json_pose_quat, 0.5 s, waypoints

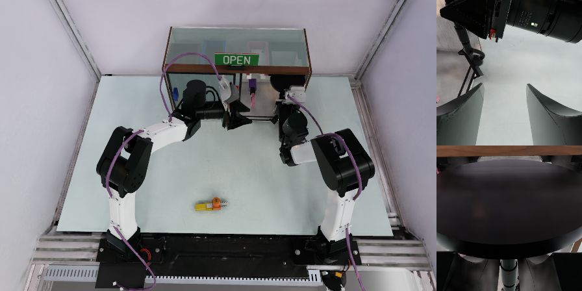R 502 -197 195, 97 -3 23, -3 -100 0, 15. L 398 -67 194, 14 -98 -10, -99 -14 -1, 45. Camera -169 6 955, 51 2 -86, 2 -100 -2
{"right": {"position": [0.502, -0.197, 0.195], "rotation": [0.011, 0.622, -0.011, 0.783], "gripper": 0.015}, "left": {"position": [0.398, -0.067, 0.194], "rotation": [0.436, 0.558, -0.491, 0.508], "gripper": 0.045}}

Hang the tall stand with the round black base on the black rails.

{"right": {"position": [0.517, -0.199, 0.195], "rotation": [0.013, 0.624, -0.013, 0.781], "gripper": 0.000}, "left": {"rotation": [0.438, 0.554, -0.490, 0.511], "gripper": 0.046}}
